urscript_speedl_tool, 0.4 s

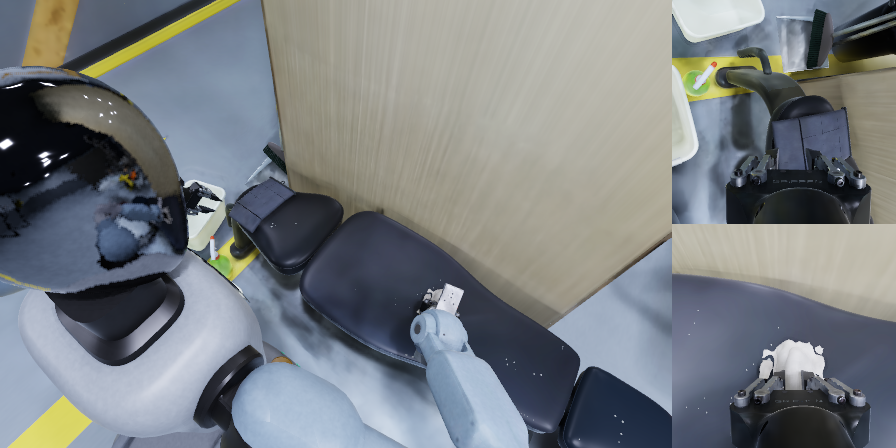R 277 947 394, 27 80 53, 89 -1 -45, 20. L -348 875 674, 39 82 42, 60 -57 56, 35. Camera 964, 0 82 57, 100 0 0

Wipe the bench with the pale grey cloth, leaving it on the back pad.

speedl(in_tool([-0.139, -0.037, -0.103, -0.01, 0.01, 0.03]), a=5) # right
rq_move(255) # right
speedl(in_tool([0.000, 0.000, 0.000, 0.00, 0.00, 0.00]), a=5) # left
rq_move(169) # left
